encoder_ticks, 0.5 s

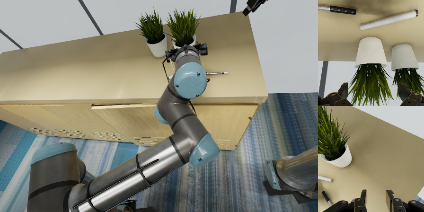R joints 75 -91 61 -79 -64 147, 554 -363 1033, 39 35 -85, 41 -89 -17, 37. L joints 14 -74 72 -135 -32 -37, 515 -95 1002, 91 -17 -37, 19 98 2, 88. Camera 5 2 1394, 57 12 -82, -18 -95 -26
2903,1016,2739,1154,1320,3723,37,2212,1202,2872,517,1679,1625,88

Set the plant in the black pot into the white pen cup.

2903,1016,2739,1154,1320,3723,36,2202,1190,2878,533,1687,1612,88
